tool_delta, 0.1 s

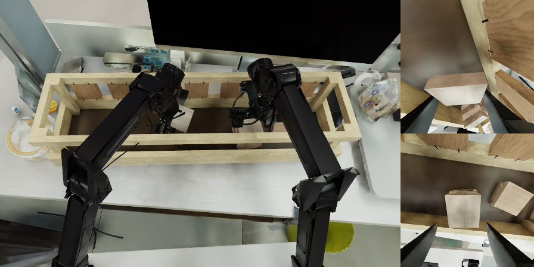R 181 730 415, -3 99 10, 98 1 17, 87. L -51 771 458, 21 95 24, 32 -30 90, 77. Camera 892, 3 89 46, 100 -3 0

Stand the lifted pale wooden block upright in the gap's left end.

R500500500500500500500 L523510462491510520459
